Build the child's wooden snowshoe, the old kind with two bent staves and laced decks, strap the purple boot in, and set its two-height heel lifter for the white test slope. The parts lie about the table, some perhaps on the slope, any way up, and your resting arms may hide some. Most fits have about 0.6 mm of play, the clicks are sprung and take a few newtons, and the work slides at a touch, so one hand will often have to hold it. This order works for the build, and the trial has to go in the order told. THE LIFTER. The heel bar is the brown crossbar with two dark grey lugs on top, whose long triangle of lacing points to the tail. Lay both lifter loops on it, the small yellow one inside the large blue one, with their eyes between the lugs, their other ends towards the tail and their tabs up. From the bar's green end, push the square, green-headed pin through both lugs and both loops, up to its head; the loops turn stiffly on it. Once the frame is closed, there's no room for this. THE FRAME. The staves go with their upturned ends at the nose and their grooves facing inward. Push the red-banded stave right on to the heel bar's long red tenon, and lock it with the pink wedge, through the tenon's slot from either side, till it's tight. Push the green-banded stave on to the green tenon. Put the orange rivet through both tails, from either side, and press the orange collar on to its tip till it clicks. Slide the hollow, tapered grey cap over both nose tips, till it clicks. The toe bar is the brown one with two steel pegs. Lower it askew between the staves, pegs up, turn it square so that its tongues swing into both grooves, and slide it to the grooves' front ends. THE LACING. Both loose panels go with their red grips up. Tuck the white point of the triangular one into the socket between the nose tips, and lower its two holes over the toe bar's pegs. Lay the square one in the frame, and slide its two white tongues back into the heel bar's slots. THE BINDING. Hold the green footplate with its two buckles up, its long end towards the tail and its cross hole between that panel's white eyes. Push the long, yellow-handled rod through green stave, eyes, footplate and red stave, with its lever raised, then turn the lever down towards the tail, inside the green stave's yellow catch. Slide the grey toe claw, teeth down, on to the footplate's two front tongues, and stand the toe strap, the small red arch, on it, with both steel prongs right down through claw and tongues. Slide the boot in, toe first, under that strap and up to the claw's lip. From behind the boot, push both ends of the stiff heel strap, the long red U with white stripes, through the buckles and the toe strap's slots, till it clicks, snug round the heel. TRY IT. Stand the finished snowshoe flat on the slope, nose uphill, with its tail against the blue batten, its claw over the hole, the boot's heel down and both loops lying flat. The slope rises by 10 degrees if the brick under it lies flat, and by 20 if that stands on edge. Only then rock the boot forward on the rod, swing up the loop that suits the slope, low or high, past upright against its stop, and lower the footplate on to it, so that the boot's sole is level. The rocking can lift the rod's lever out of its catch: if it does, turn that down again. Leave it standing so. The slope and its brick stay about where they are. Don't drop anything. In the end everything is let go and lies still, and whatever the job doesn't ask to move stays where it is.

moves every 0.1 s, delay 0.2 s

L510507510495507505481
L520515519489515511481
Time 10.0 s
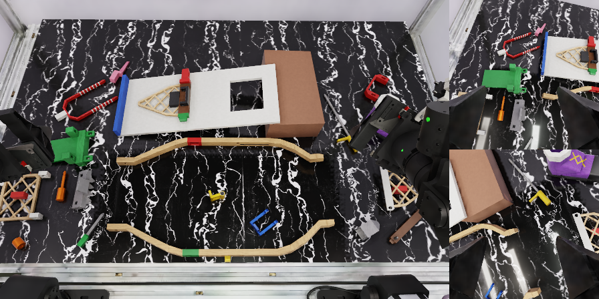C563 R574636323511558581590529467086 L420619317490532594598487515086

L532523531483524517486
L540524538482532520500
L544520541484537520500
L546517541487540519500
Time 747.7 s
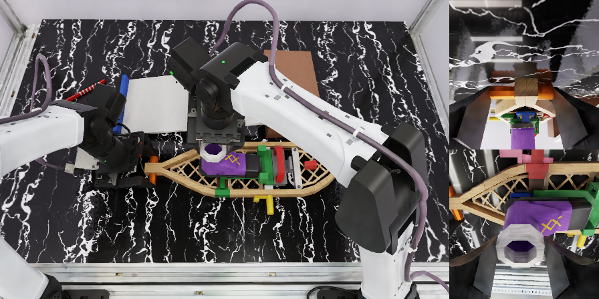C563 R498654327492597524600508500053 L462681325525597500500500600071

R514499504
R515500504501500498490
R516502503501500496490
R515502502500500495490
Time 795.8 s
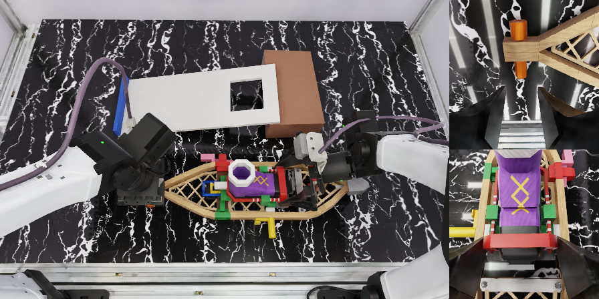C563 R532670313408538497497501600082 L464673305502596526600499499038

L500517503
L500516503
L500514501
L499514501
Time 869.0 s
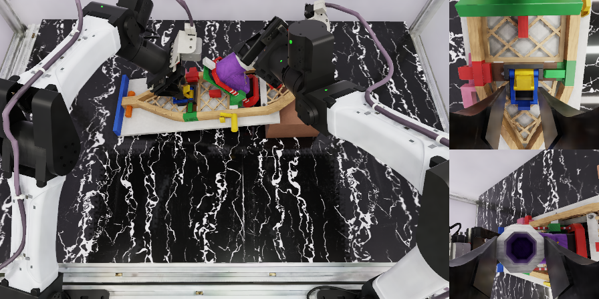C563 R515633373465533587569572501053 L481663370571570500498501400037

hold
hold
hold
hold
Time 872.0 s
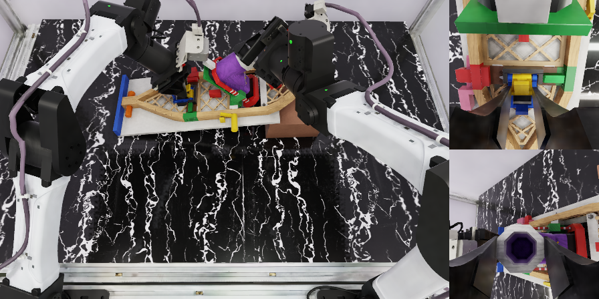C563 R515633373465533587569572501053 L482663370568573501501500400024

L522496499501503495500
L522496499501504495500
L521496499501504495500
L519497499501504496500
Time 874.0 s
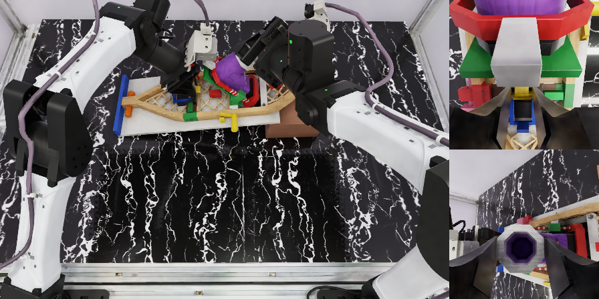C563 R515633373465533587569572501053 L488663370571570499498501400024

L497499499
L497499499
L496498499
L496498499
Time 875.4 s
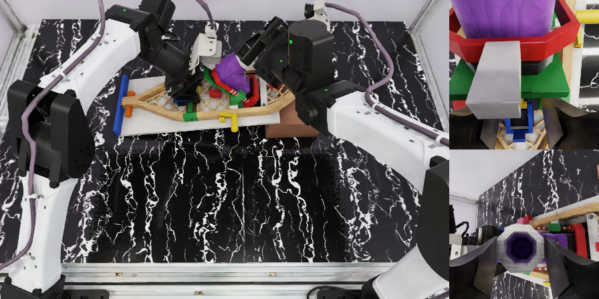C563 R515633373465533587569572501053 L491663368572570497496500400043

L495497503
L497498503
hold
hold
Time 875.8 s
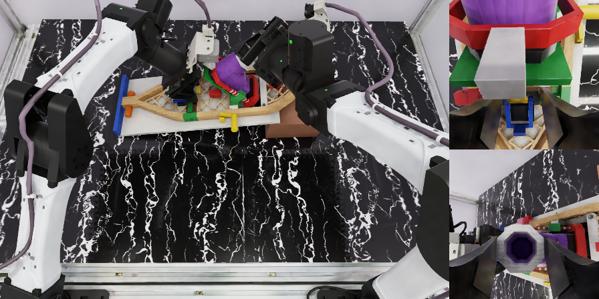C563 R515633373465533587569572501053 L489663369571570498498500400043

hold
hold
L498497501
L494493501
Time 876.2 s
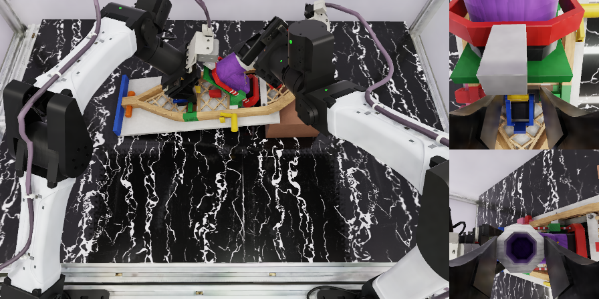C563 R515633373465533587569572501053 L489663369571571499498500400043

L489491501
L485490501
L485491500
L488491499
L492491498501503499500
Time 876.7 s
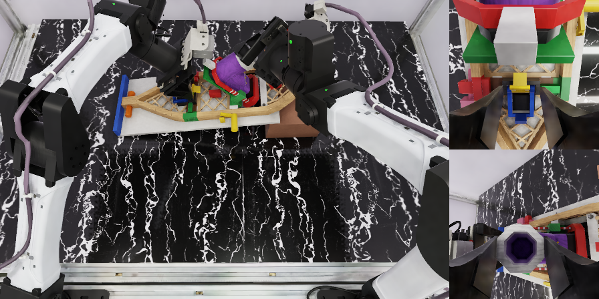C563 R515633373465533587569572501053 L485661370570571499500499400043

L494491498502503499500
L494491498502503499500
L493494498501503499500
L493494498501503498500
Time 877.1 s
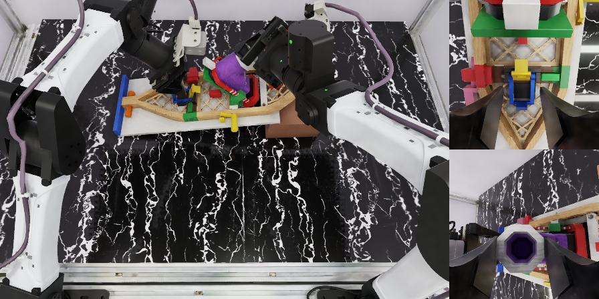C563 R515633373465533587569572501053 L482659370570572500500500400043

L496495498501503498500
L499497498501503498500
L502497497501503498500
L503497498501503498500
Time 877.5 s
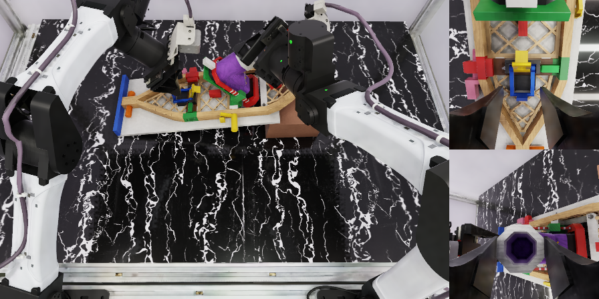C563 R515633373465533587569572501053 L479658370569572500500500400043

L504497498501503498500
L504497498501502498500
L504497499501502498500
L504497499
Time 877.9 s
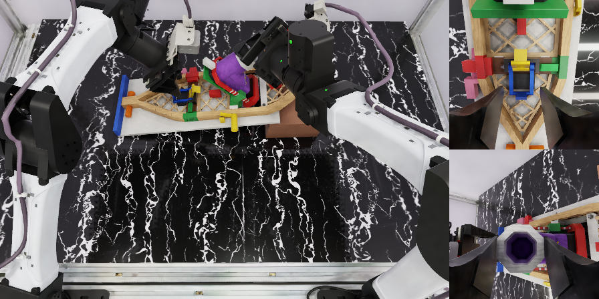C563 R515633373465533587569572501053 L479658370569572499499500400043

L504498499
L503499499
L502499499
hold
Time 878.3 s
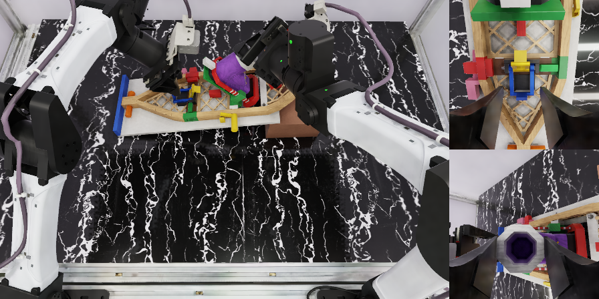C563 R515633373465533587569572501053 L480657369570571499498501400043

hold
hold
hold
L500502500500500500464
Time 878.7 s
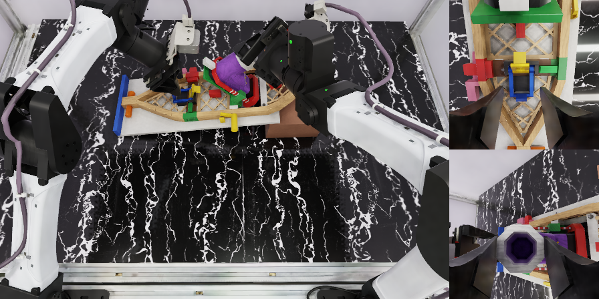C563 R515633373465533587569572501053 L480657369571571499498500400043

L500504501499500500464
L501509501499500500476
L503514501
L506518501
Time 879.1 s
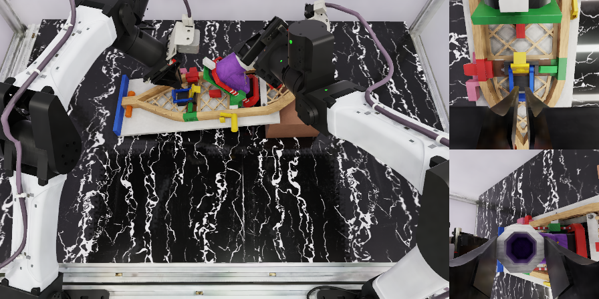C563 R515633373465533587569572501053 L480657369571571499498501400005

L507522500
L509520500
L512516500
L513511500
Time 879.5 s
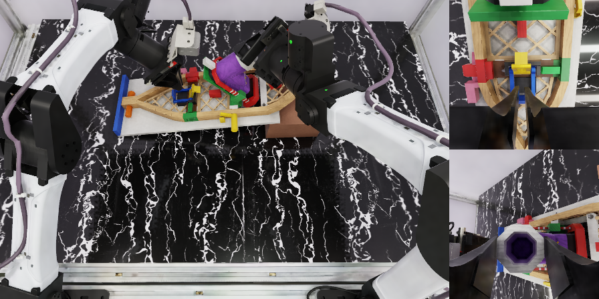C563 R515633373465533587569572501053 L480660370571571499498501400006

L514511499
L513511498
L510511499
L510511499
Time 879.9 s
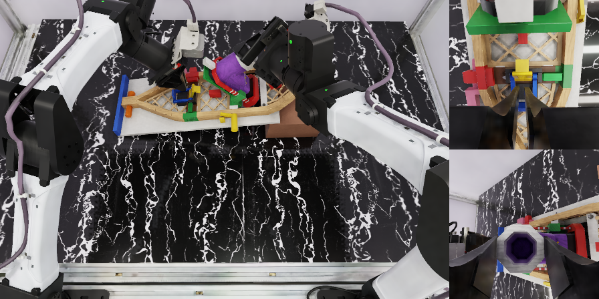C563 R515633373465533587569572501053 L483660370571570499497502400006

L509511500
L509511501
L509511501
L507511501
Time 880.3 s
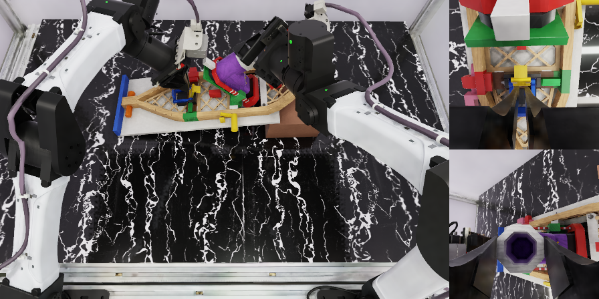C563 R515633373465533587569572501053 L484660370572570499497502400006

L506512502
L505512502
L505512502
L504512501
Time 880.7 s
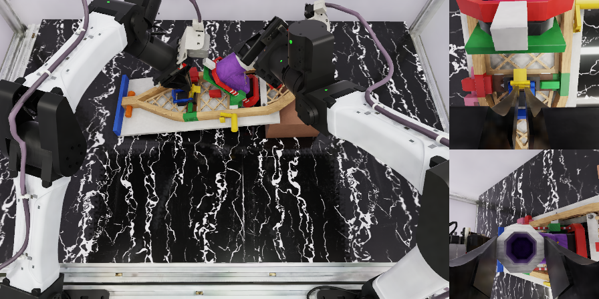C563 R515633373465533587569572501053 L485660369572570499497502400006

L504513501
L502515501
L500514501
L498510501
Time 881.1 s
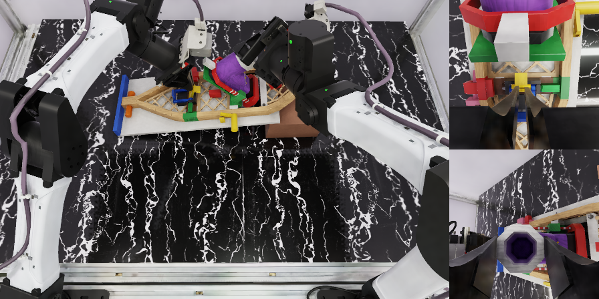C563 R515633373465533587569572501053 L487660369572570499497501400006

L497507501
L497506501
L497506501
L497506501
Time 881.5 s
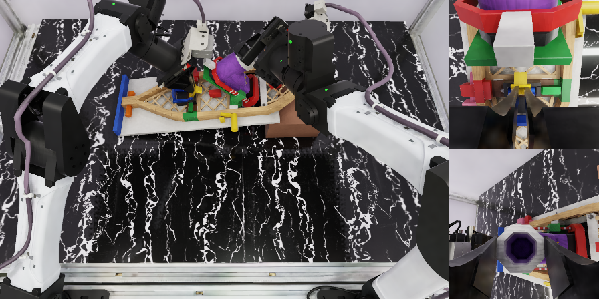C563 R515633373465533587569572501053 L487661370572570499498501400006

L497506500
L497502500
L497498500
L498491499
L500481498
L500476497501501497500
L499474496501501497500
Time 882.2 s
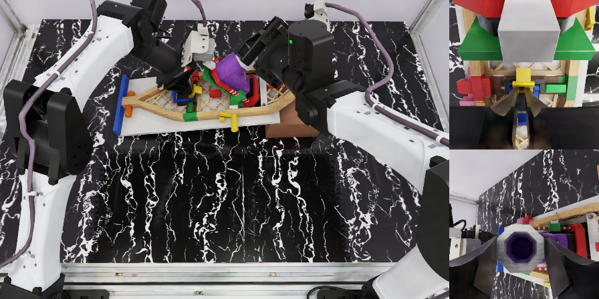C563 R515633373465533587569572501053 L486664371569572499499500400006

L493476495
L488476495
L489478496501501497500
L488479496501501497500
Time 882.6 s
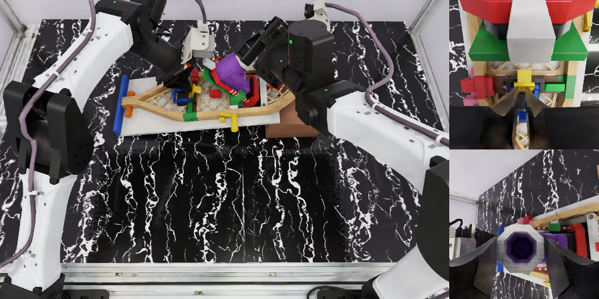C563 R515633373465533587569572501053 L486662370569573499499499400006

L487479497501501497500
L486479497501501496500
L486479496501501496500
L489479496502501496500
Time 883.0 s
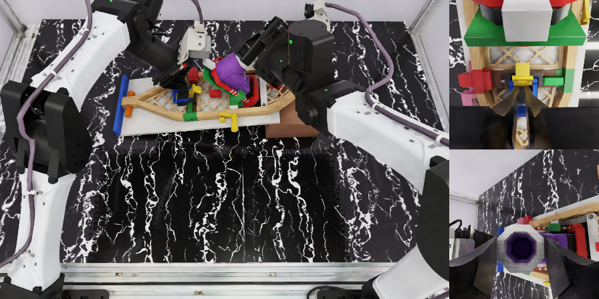C563 R515633373465533587569572501053 L483662370568573498498499400006

L490479495502501496500
L491480494501501496500
L493477494502501496500
L494475495502501495500
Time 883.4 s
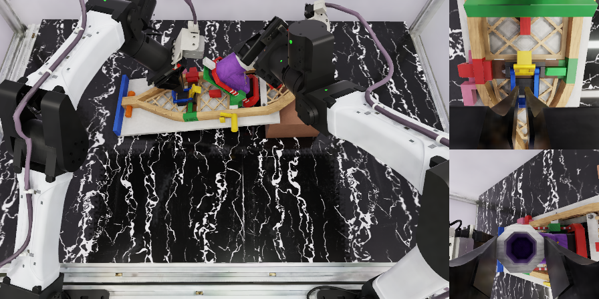C563 R515633373465533587569572501053 L480663370568573498499498400006

L496475495502501495500
L497474495502501495500
L497474494502501495500
L498474494502501495500
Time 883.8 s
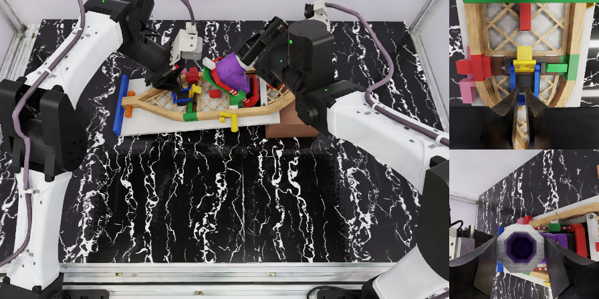C563 R515633373465533587569572501053 L479664371568574498499498400006

L498474494502501495500
L500475496502501496500
L502482497502501497500
L503493498
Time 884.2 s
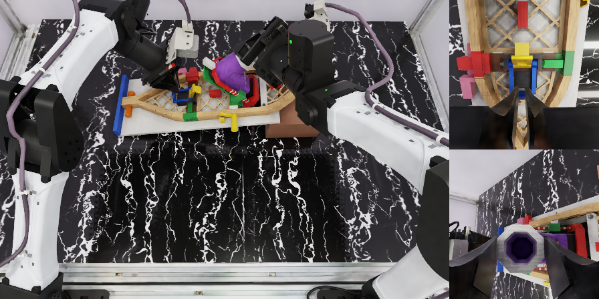C563 R515633373465533587569572501053 L478659370570572499498500400006

L502501500
L501504501
L501504501
L501504501
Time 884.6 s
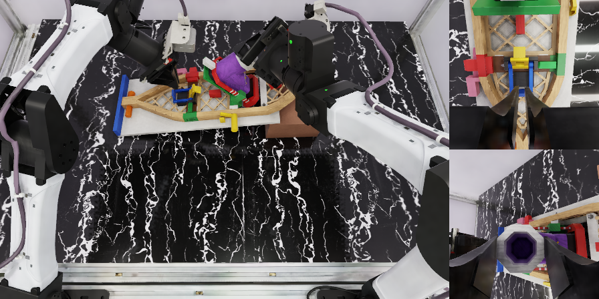C563 R515633373465533587569572501053 L478656369571570499498501400006

L501503501
L500503501
L500503502
L500503502
L500503502
L500503501
L499504501
L499505501
L499505501
L500505500
L500504500
L500502500
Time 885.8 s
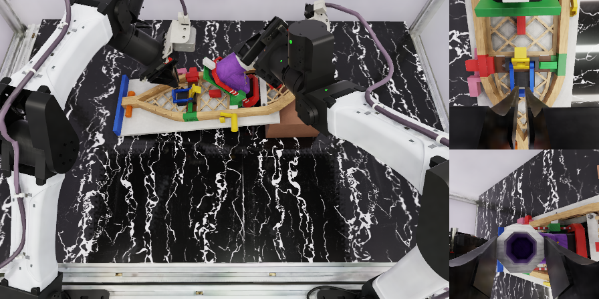C563 R515633373465533587569572501053 L478656370571570499498501400006

L499502501
L499502501
L484504501
L470504501
L472503500
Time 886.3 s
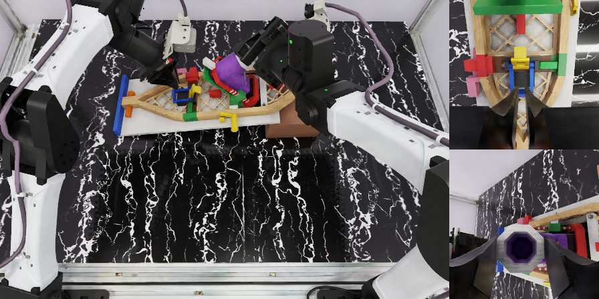C563 R515633373465533587569572501053 L478657370571571499498500400006

R498500500500500497490 L463504497
R496499500500501495490 L461503494
R495499500500501494490 L465502492
R489498500499501488490 L461500491
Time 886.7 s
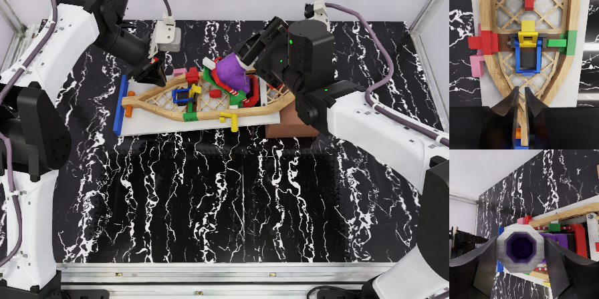C563 R515633373465533587569572501053 L468659372570571501500501400006

R484497501499501484490 L459499492
R485498501500501483490 L466499491498503498500
R482499500500502480490 L470499490498503498500
R479499500501502477490 L474500492498503498500
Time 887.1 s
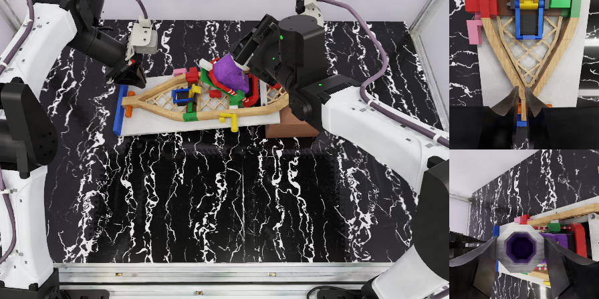C563 R512632373468538587577564501053 L455660372569572501500501400006

R475501501500503473490 L485499492498503498500
R474503500500503472490 L493497493498502498500
R476504500501503473490 L499496493499502498500
R478505500501502474490 L502496493499502498500
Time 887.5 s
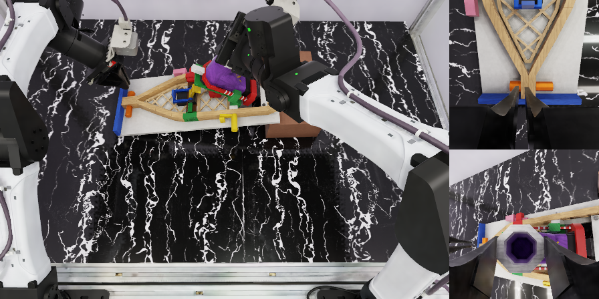C563 R505633373477544587590544501053 L447661372569572500499502400006

R486504500501502482490 L503496494499501497500
R488504501501503484490 L503496494499501497500
R491503501501503486490 L503496494498501498500
R492503501501503488490 L503496494
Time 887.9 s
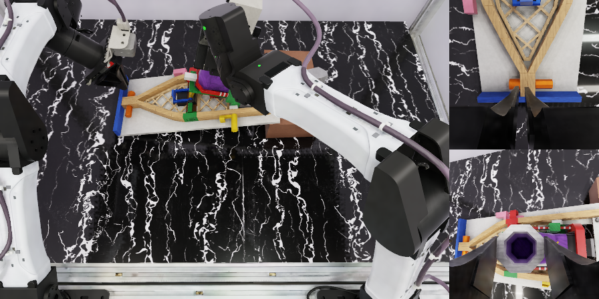C563 R498634373486548587597525502053 L447661372569572500498502400006

R494503501501503488490 L502496496
R495502501501503490490 L501496499
R495502501501503491490 L500497500
R496502501501503491490 L500497502
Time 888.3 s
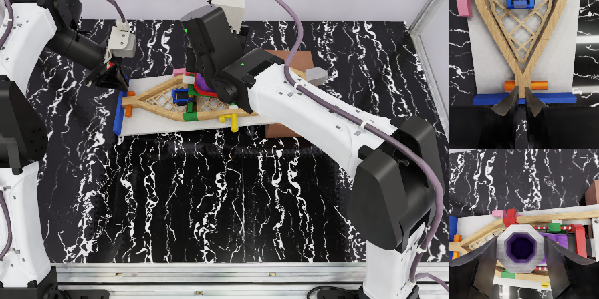C563 R495636373491549587599514502053 L448661370570571498497499400006

R496502501501503490490 L500497502
R496502501501503491490 L500498502
R497502501501503491490 L500498502
R499500501501503494490 L500498502
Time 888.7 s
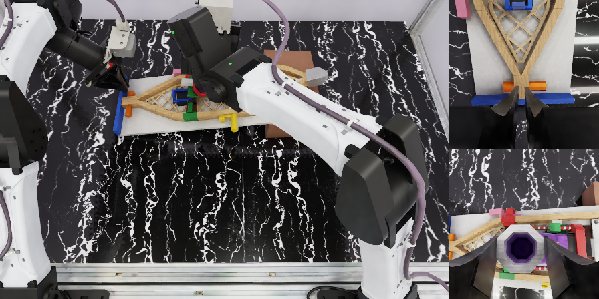C563 R493637373495550587600507502053 L448661370570571497497499400006

R501499501501503496490 L500498502
R502498501502503497490 L500498502
R502498501502503497490 L499499502
R502498501502503497490 L499499502
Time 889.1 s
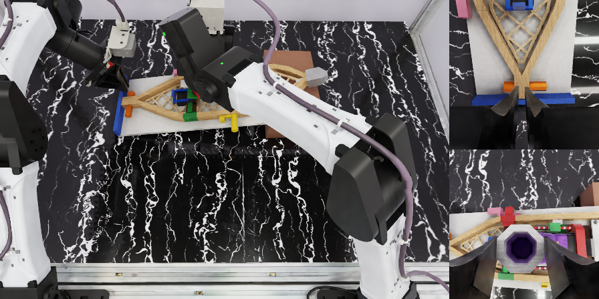C563 R492638373497550587600503502053 L448661370570571498497499400006

R502498501502503498490
R503498501501502498490
R503498501
R503498501
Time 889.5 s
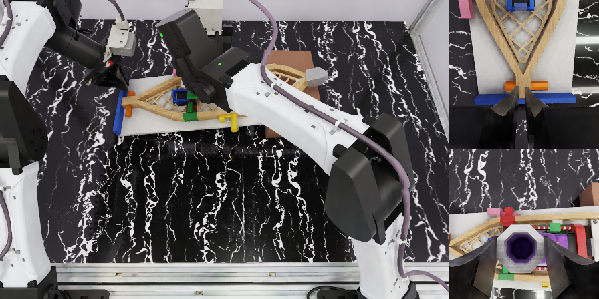C563 R492638373498549587600502501053 L448660370570571498497500400006

R503498501
R502498501
R502498501
R503498501
R503498501
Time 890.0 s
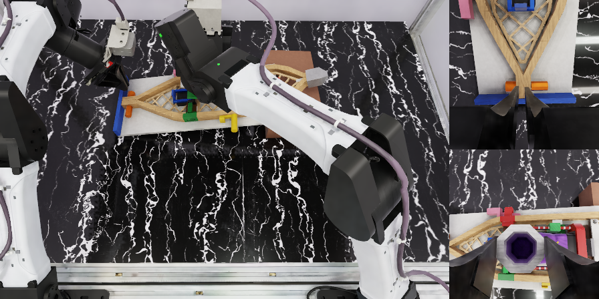C563 R492638373498549587600501501053 L448660370570571498497500400006

R502498501
R502498501
R502498500
R502498501
R502498501
R502499500
R502498500
R502498501
R502499500
R502499500
R502499500
R502499500501501500528
R502499500501501500528
R501498501501501501523
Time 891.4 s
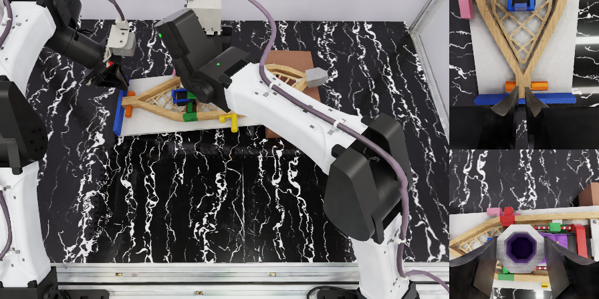C563 R492638373499550587600501501056 L448660370570571498497500400006

R500498502
R500497502
R500498502
R500498502
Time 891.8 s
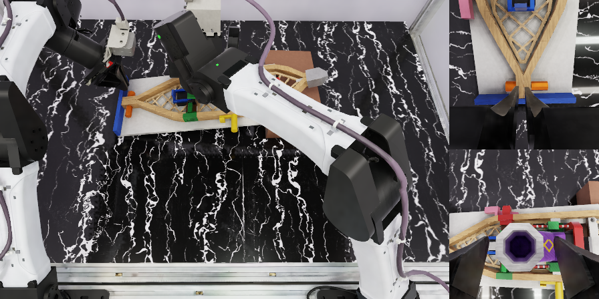C563 R492638373500550587600500500080 L448660370570571498497500400006

R500498502
R500498502
R501494493
R501490485
R501482473
R500469464
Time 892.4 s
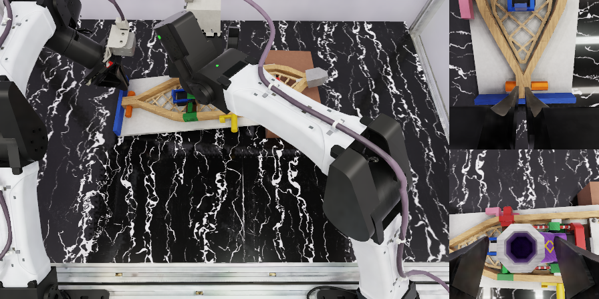C563 R493639372500550587600500500080 L448660370570571498497500400006

R500461463
R502461466
R505475478
R507490488498501498500
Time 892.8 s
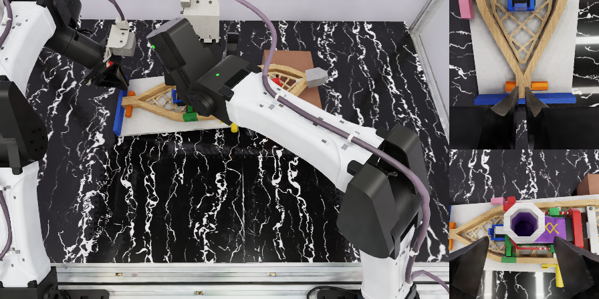C563 R491630363497548588600503502080 L448660370570571498497500400006

R506498494498501497500
R505498496498501498500
R503496497
R503496497
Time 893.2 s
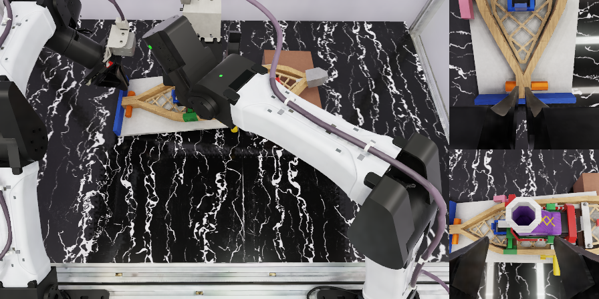C563 R492628360498548587600502501080 L448660370570571498497500400006

R502494498
R500492499
R499491500
R498492501
